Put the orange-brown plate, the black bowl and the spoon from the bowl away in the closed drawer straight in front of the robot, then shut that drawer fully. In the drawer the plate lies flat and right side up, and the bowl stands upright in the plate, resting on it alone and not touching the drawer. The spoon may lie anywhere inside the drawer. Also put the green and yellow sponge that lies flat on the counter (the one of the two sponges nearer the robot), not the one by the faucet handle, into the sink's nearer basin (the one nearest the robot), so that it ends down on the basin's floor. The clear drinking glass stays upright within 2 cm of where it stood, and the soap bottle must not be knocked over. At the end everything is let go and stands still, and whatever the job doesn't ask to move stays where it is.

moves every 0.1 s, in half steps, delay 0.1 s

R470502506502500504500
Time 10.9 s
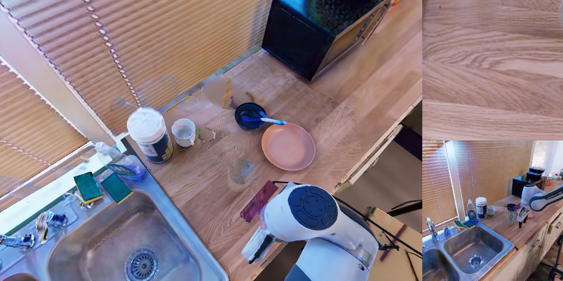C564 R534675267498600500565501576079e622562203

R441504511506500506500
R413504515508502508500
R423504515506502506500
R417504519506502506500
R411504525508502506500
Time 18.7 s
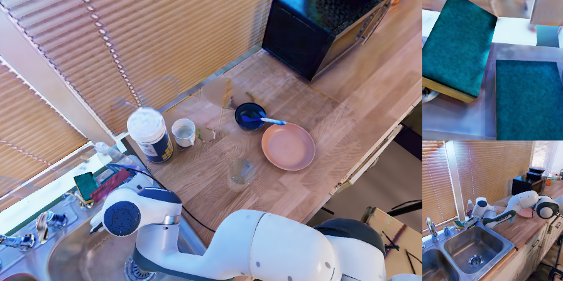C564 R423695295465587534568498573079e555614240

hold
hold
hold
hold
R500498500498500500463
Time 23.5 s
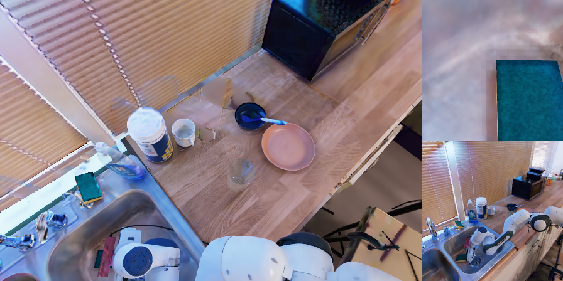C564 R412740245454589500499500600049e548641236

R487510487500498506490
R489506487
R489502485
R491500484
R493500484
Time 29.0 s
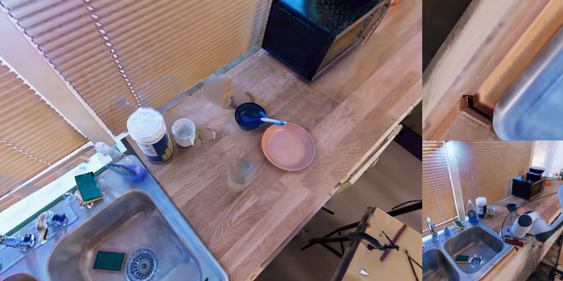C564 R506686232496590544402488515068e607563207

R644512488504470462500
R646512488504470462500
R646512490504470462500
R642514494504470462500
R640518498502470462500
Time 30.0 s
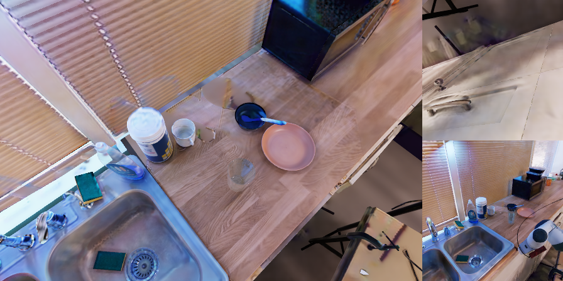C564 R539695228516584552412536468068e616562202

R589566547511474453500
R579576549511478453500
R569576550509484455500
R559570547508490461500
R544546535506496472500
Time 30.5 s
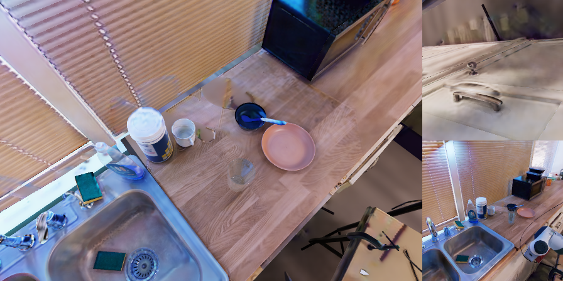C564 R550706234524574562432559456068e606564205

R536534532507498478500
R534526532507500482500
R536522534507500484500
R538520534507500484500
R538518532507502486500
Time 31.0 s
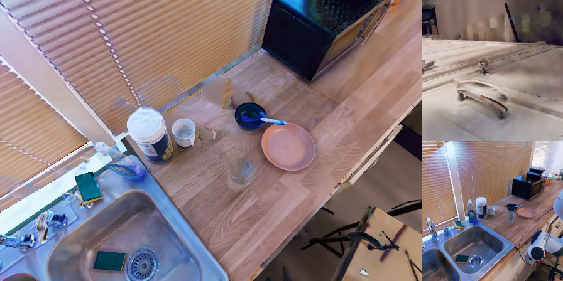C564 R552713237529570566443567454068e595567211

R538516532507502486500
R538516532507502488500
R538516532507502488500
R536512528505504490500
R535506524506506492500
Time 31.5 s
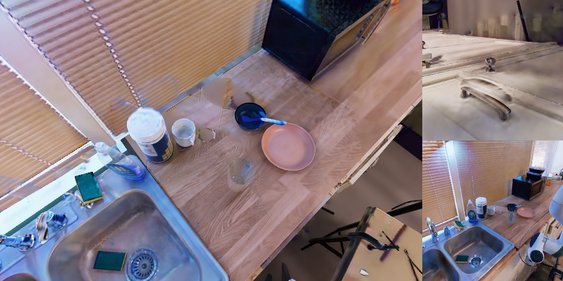C564 R553716239530567568449572453068e590569213

R533502522506508494500
R531498522506508496500
R531496522506508496500
R531496522506508496500
R529498518504506498500
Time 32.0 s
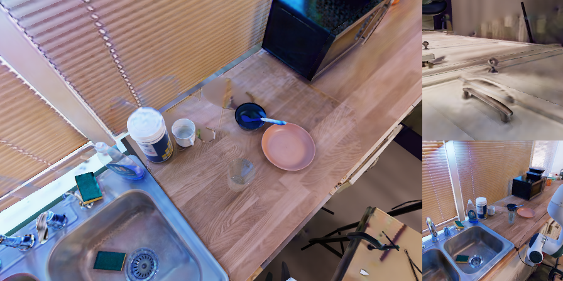C564 R554717240532565569450573454068e588570214

R525500511
R520500503
R514498499
R506498500
R502496498
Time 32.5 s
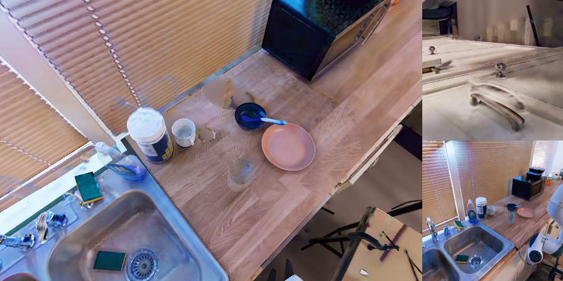C564 R557717242535564569450575456068e588571214

R498496498
R498496498
R498496498
R498496498
R498496498
R498496500
R498496500
R500496500
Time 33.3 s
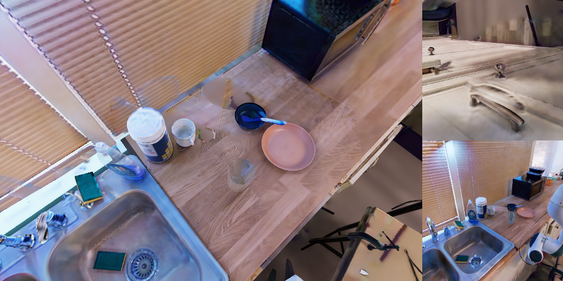C564 R557717242534564569450574456068e588570214

hold
hold
hold
hold
hold
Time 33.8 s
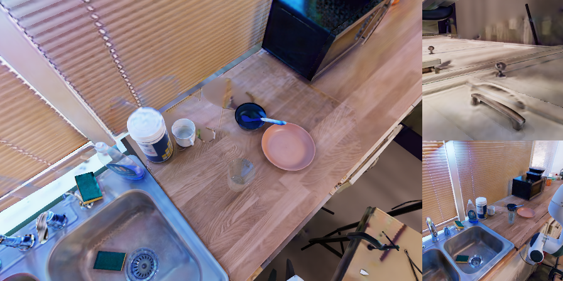C564 R557716242534564569449574456068e589570214

R511520519498502498483
R526540539498504496483
R535554552496506496492
R543568558496508494500
R543574554494510494500
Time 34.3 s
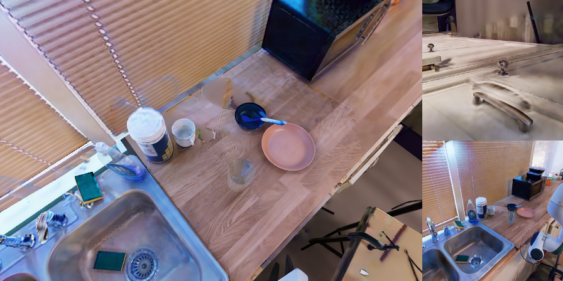C564 R560719247533564569450574455051e588571216

R539572546496510494500
R532566536496508494500
R524556531498506496500
R515550525498506496500
R509542523498506498500
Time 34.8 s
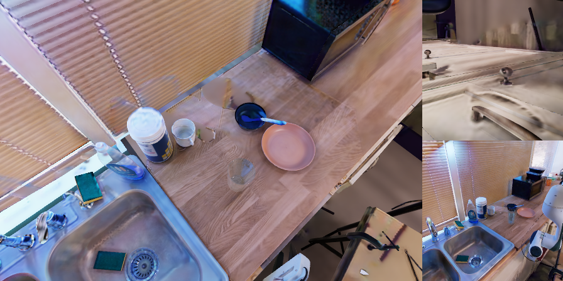C564 R567727255537565566450574455051e584574223

R505538522
R503536522
R503536522
R503538520
R503538520
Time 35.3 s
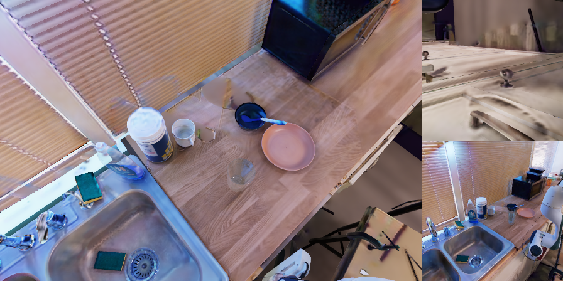C564 R569730258537566566450573455051e582576226

R501534518
R499530514
R497528512
R495526510
R495524510
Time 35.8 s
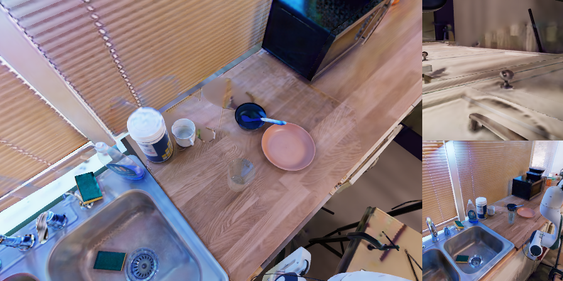C564 R570731259537566565449573455051e581577227

R496524508
R500520504
R502512502
hold
R500496500
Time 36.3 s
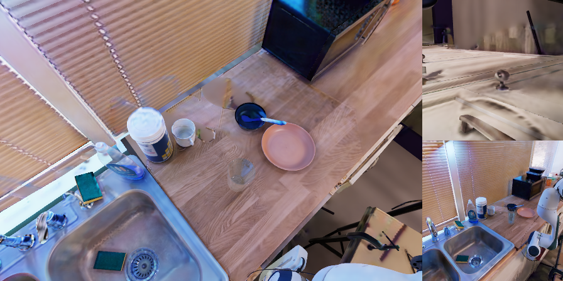C564 R569735260539566564449574455051e578580229

R500490502
R500490502
R500490502
R500490500
R500490500
R498490500
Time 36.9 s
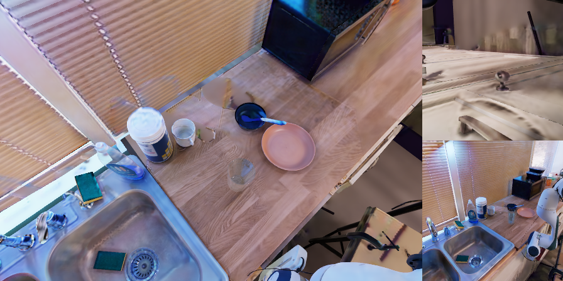C564 R569736260539566564449574456051e577580230

R498492498
R500492498
R500494498
R502494496
R504496496
R506498496
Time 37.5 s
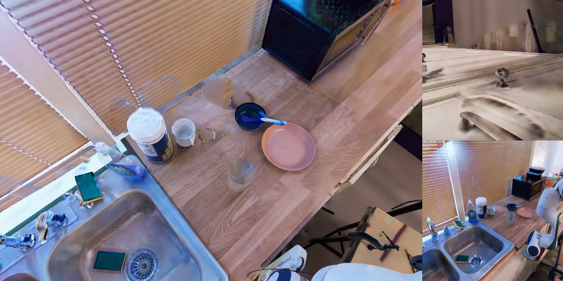C564 R569735261539566565449574456051e578580229

R506498498
R504498498
hold
hold
hold
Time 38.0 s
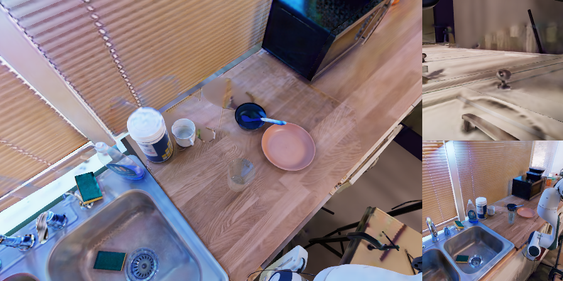C564 R569734260539565565449574456051e578580229

R500500500500500498495
R502502500500500498495
R502502500500500498493
R500502500500500498493
R500502500500500498493
R500502500500500498493
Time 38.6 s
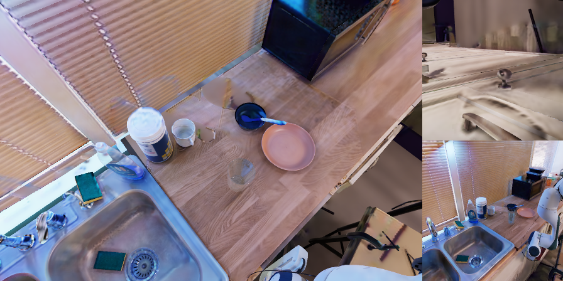C564 R569734260539565565450574456040e578580229

R500502500500500498493
R500502500500500498493
R500504498498500500493
R500504498498502500493
R500504498498502500493
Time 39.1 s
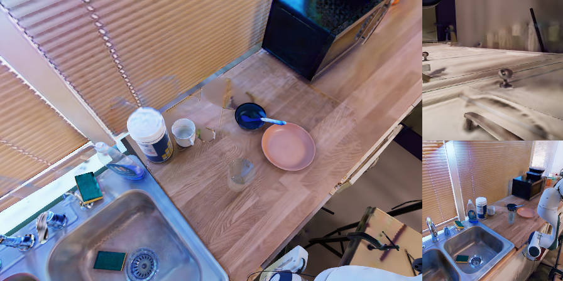C564 R569734260539565566450575456029e578580229

R500504498498502500495
R500504498498502500495
R517504479498502500507
R534504460
R547504445
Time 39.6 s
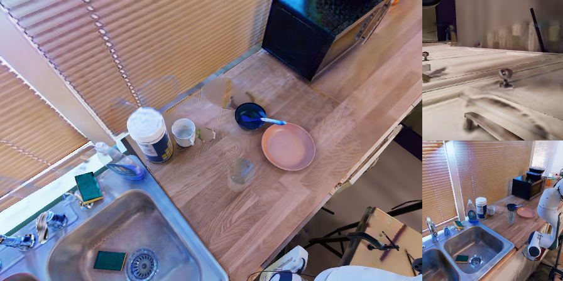C564 R569734260539565566450575456029e578579228

R556504435
R558504433
R547504443
R541504452498504504500
R534504460498504504500
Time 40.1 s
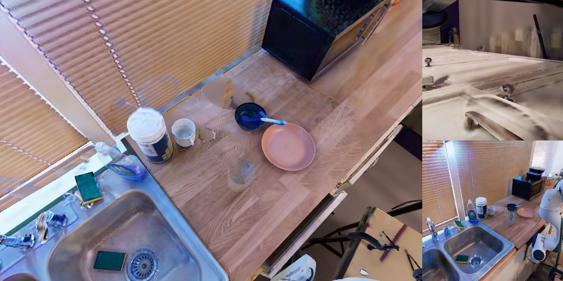C564 R575734254539564566452576455028e578579226

R532504462498506504500
R530504464498506506500
R530504464498506506500
R530504464498506506500
R532504462498506506500
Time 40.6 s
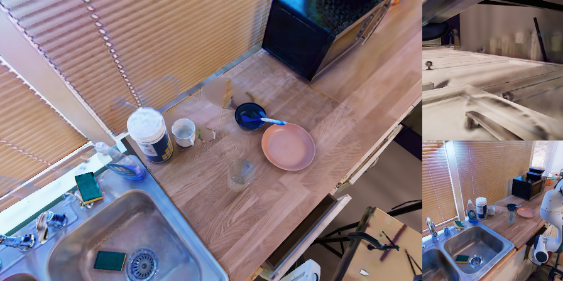C564 R578734251539564566453576455028e578578225

R528504466498506506500
R524504471498506506500
R521504475498506506500
R519504477498506504500
R517504481498506504500
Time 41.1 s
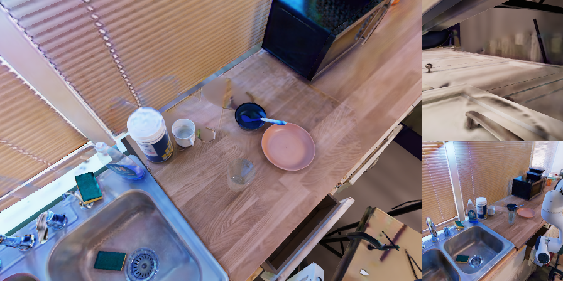C564 R580734248539564567452576455028e578578224

R513504483498506504500
R511504487498504504500
R507504490498504504500
R508504492
R506504494
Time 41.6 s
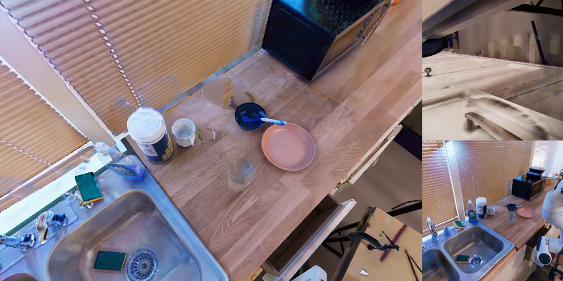C564 R581734247539564566451575456028e578578224

R504504496
R504504496
R502504496
R502504496
R502504496
R502504496
R502504496
R502504496
R502504496
R502504496
R502504496498502500527
R502504496498502500527
R500500506502500500514
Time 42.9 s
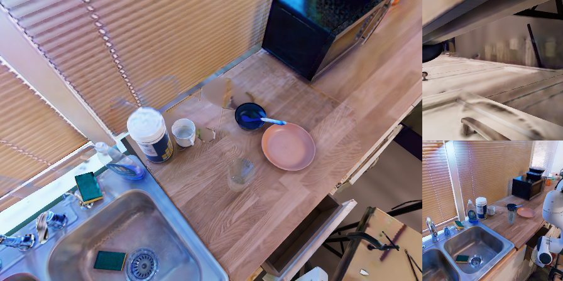C564 R582735245539566564449574455047e578578224

R495496512
R493496512
R493496512
R475492489502500496500
R458488462500504494500
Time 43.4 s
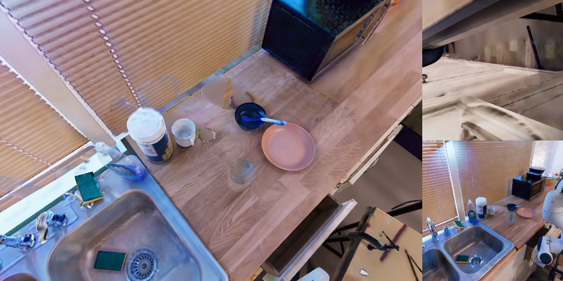C564 R583735245540566564449574456054e578578223

R449488449498504492500
R445458443493504490500
R451430445489506489500
R462390460487510489500
R469356478486510493500
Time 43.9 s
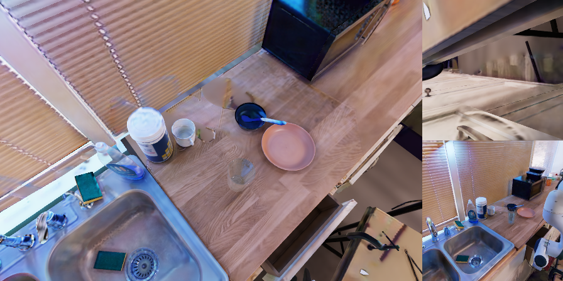C564 R577730234548565559449575458054e581575219

R478334493484510495500
R484326501484510497500
R489330513480510503500
R489340521476510507500
R479386545473506518500
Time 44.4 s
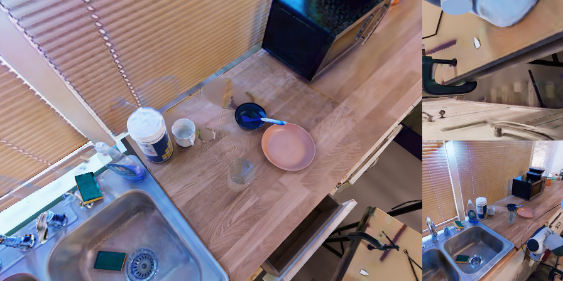C564 R572702230557568545448573456054e607564205

R468430568470502528500
R477468559473500524500
R474500564472498528500
R468518564472496530500
R471518554475496525500
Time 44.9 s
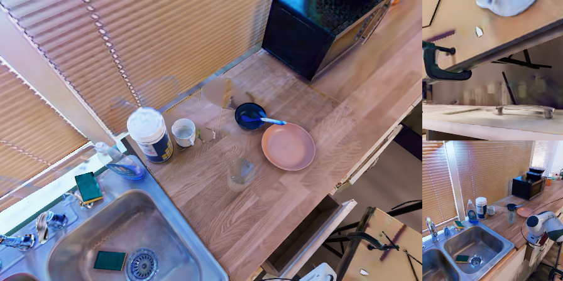C564 R566691241547582533437557447054e626562198

R473526552476496527500
R471536550474494532500
R474558540472494536500
R484576531470494536500
R497588512470496532500
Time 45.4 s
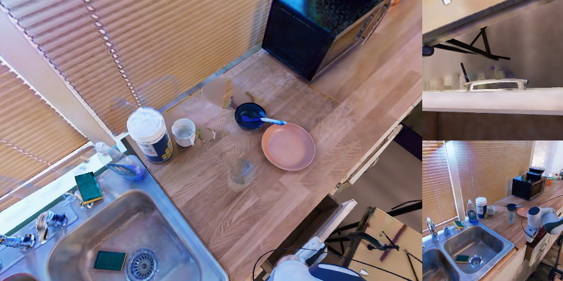C564 R561697250528594520428534439054e626562201

R506596498468496528500
R523572475467498512500
R536544458466500498500
R541518446465500490500
R541502440467498488500
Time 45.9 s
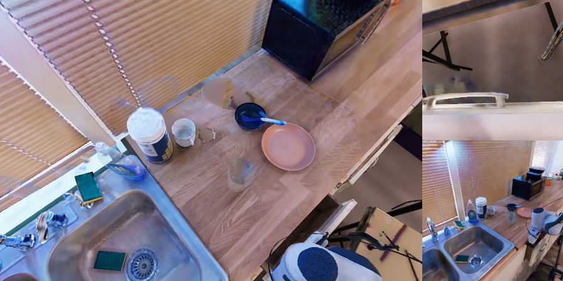C564 R565711247517598500424513436054e623562208

R537498448473498488500
R539496450475498487500
R535494454477498491500
R533492456479500491500
R530492462482500493500
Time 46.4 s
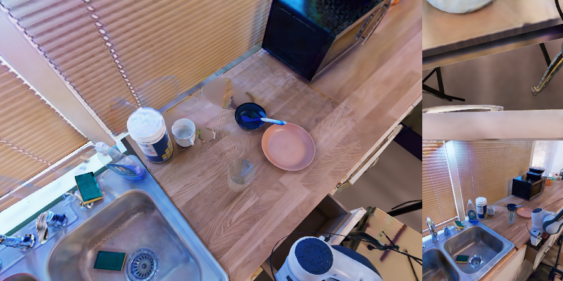C564 R571712239525596486424510435054e623562209

R526492464484498495500
R524490469488498497500
R522490471490498499500
R522490471490498499500
R522490471490498499500
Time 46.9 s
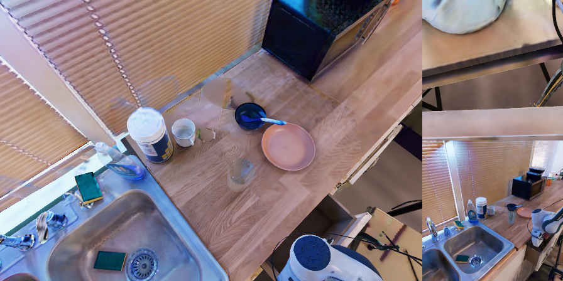C564 R574712235528594480424509435054e623562209

R524490469490498499500
R520492473490498499500
R517492477492498500500
R513492481492498500500
R511492483494498502500
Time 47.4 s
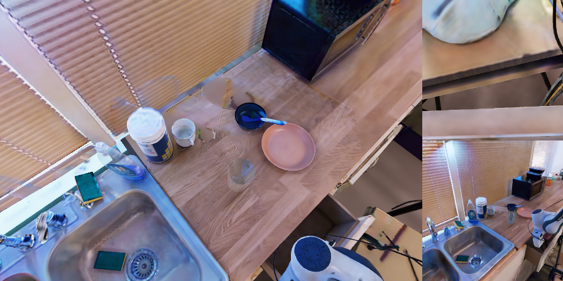C564 R576711233530593478424509435054e624562209

R511492483494498502500
R511492483494498502500
R511492483494498500500
R513494485
R513496485
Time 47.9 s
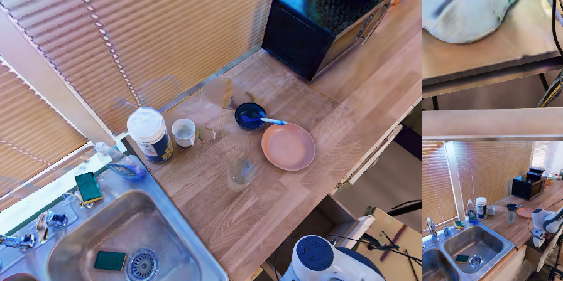C564 R576711233528593478425507434054e626562208

R513498485
R515500487
R515502487
R515504487
R515504487
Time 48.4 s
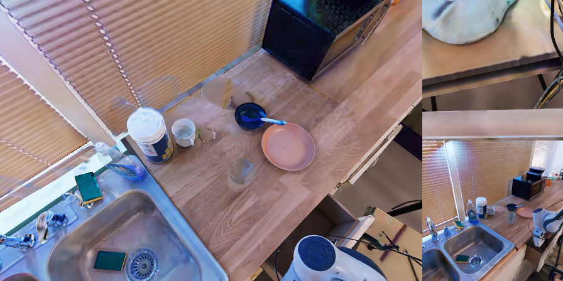C564 R575710233528593477425506434054e627562207

R515504487
R515504487
R504500498498500498500
R493496510500500500500
R478466527502500500500
R463436544506500500500
R446402567520498499500
R431380592536494502500
R439406590536496504500
R448426599538492504500
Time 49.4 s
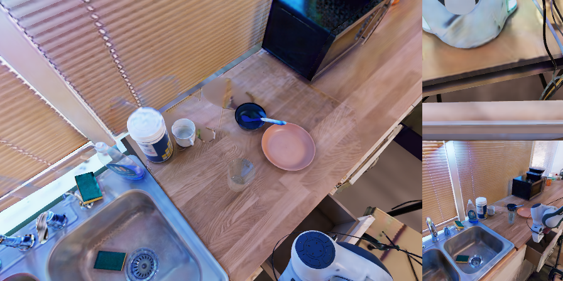C564 R571698236529594480426509433054e633562204

R456448613538490504500
R457454629540488502500
R458464613534490502500
R455470617534490504500
R453474625536486506500
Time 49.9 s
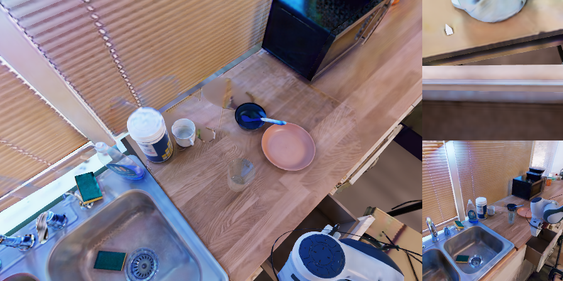C564 R568690248528596496430517431054e638563201

R452474637538484506500
R455478617532488504500
R451478619530486504500
R447480627532482504500
R446480639534480504500
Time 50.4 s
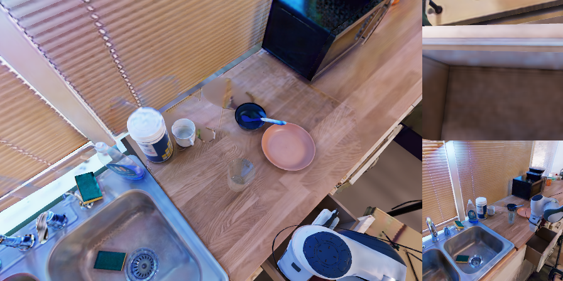C564 R566686262524596512434525429054e637563200

R449486619528484502500
R449488621528484502500
R445488627530482502500
R444486639532480504500
R447490617526484502500
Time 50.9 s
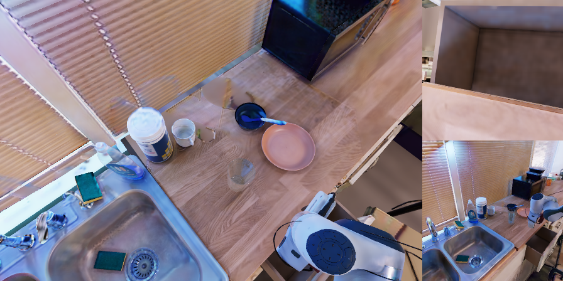C564 R564683277520594528441535427054e634562200

R447492617524484505500
R443490624526482504500
R442488632530480506500
R447492617524484505500
R448496607520486505500
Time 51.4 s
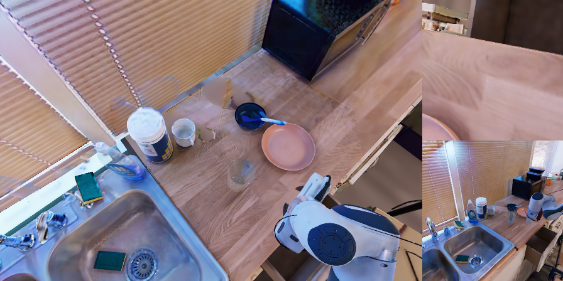C564 R561680292516589542447544428054e630562203

R450498597518486505500
R449498593518486505500
R453500585516488505500
R452502577514488505500
R454504571514490503500
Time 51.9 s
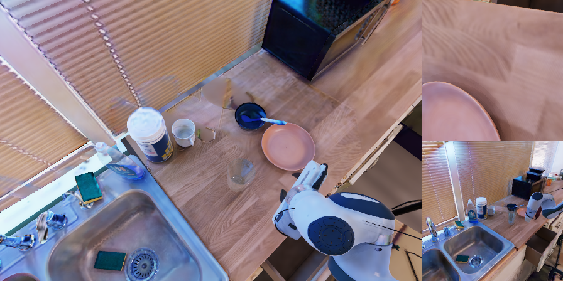C564 R559678302512586550450549429054e626562206

R456504567512490503500
R456506565510490503500
R456506563510490505500
R456506563510490505500
R457508557508490506500
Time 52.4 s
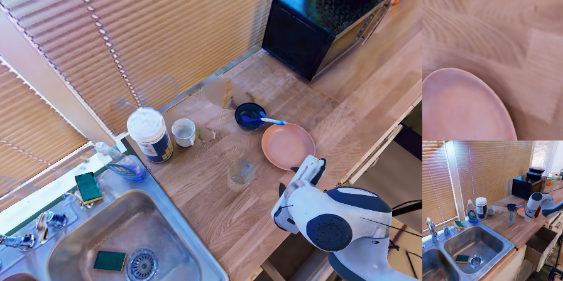C564 R558677307511583554452552430054e624562208

R459510550506490504500
R459510546506492504500
R460510542506492504500
R460510542506492504500
R460510540504492504500
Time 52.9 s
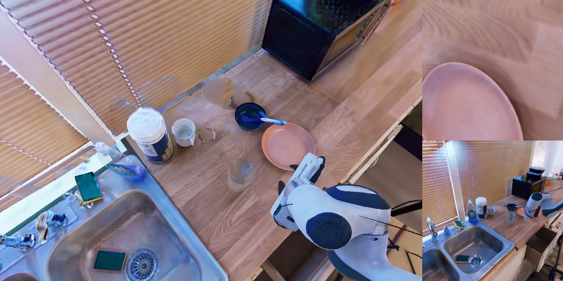C564 R558677309510582556452553430054e623562209

R466514536502494502500
R475518525
R485520513
R492518502
R498512496
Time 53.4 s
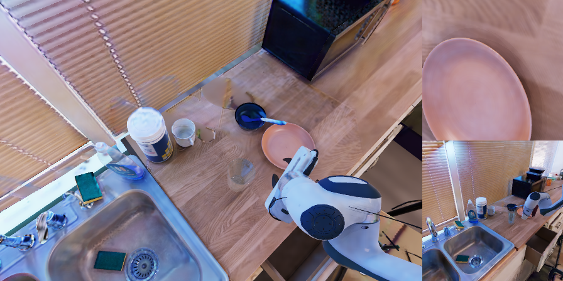C564 R553678314507582557453554430054e620562213

R502502494
R506496496
R506492496
R506492496
R506492496
R506492496
R506492496
R506494496
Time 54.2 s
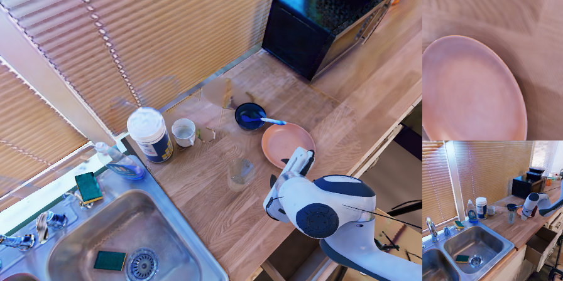C564 R553679314508582557453554430054e618562214

R506496494
R506500494
R506502494
R506504494
R504502496
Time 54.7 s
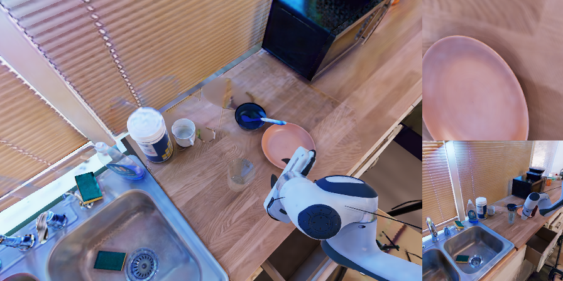C564 R553678314507582557453554430054e619562214

hold
hold
hold
hold
R503524516500500500471
R506542528500500500471
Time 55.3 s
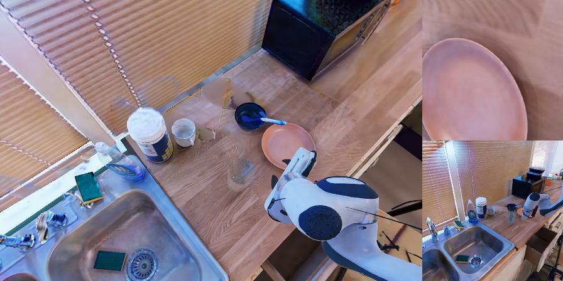C564 R553678313508582557453554430047e619562214

R506554536500500500485
R500564538
R494564536
R488556539
R484548539
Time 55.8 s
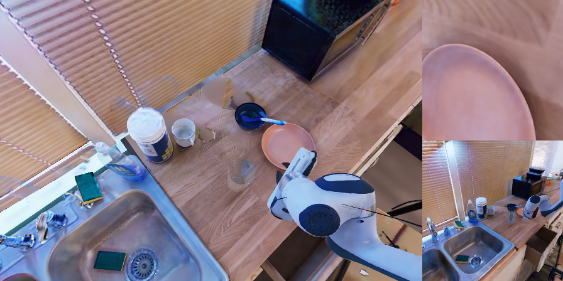C564 R557684316509581558455555430026e616563217

R482538537
R482534535
R482532533
R484532531
R484534531
